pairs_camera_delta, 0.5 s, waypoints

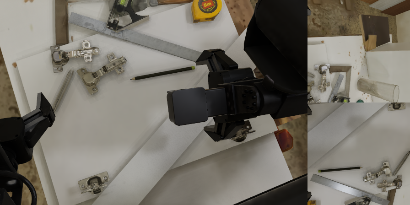R 87 -13 680, -35 -1 94, -13 -99 -6, 107. L -240 -6 630, -16 -67 72, 98 -18 5, 107. Camera 818, 0 -18 -98

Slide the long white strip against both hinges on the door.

R: position x=-40 y=+62 z=+44 rotation rx=-2.6 ry=+12.6 rz=-32.5
